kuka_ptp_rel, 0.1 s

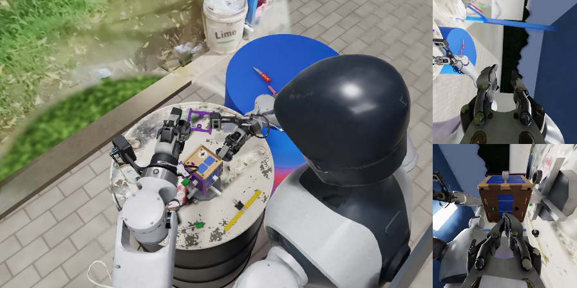R joints -35 -44 18 -80 61 -18 60, 386 -39 133, -6 100 -1, 0 -1 -100, 0. L joints -15 -2 -19 -133 -112 19 -7, 379 116 522, 57 -82 -4, 7 0 100, 26. Camera -13 398 1192, 36 -37 -86, -72 -70 0

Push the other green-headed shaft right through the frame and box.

L: PTP_REL {A1 0.08, A2 -0.49, A3 0.31, A4 -0.19, A5 -7.20, A6 1.73, A7 3.67}
L: GRIP(26.6)
